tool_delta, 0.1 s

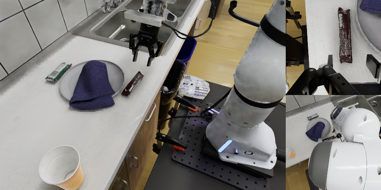R -4 462 602, -22 88 -42, -88 0 47, 60. Camera 625, 0 74 67, 100 0 0

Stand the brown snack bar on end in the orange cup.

R497503503501500499501
